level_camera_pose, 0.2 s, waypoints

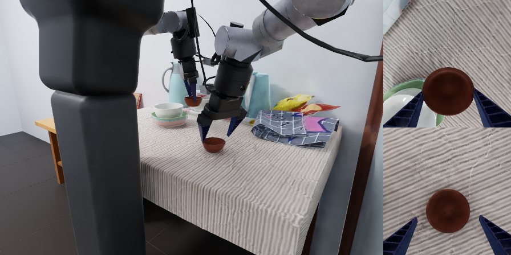R 76 242 676, -22 91 34, 84 0 54, 97. L 5 165 914, 23 97 6, 22 0 -98, 73. Camera 294, 0 30 95, 100 0 0
R519560419478591534584500554097 L501541479523597506522500402073

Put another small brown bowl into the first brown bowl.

R519562420478591534584500553098 L499541480523597505522500402032
